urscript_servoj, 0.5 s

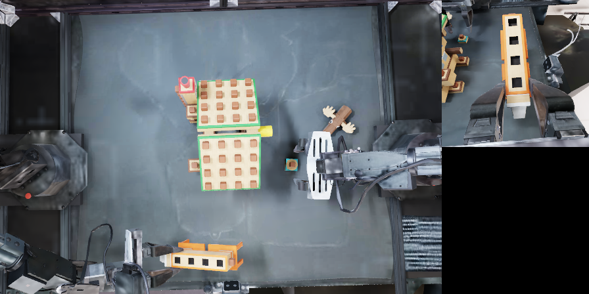R joints 1 -8 49 -2 35 -172, -7 -172 42, 1 20 -98, 100 -8 -1, 64. L joints -52 -4 48 94 44 -127, -202 120 143, -1 -89 -45, -100 1 1, 31. Camera -8 15 856, 7 1 -100, -3 -100 -1
servoj([0.0197, -0.1335, 0.8625, -0.0310, 0.6131, -2.9962]) # right
rq_move(6) # right
servoj([-0.9055, -0.0738, 0.8341, 1.6414, 0.7714, -2.2179]) # left
rq_move(133) # left

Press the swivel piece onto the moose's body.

servoj([0.0281, -0.0640, 0.8750, -0.0595, 0.5405, -2.9555]) # right
rq_move(2) # right
rq_move(255) # left
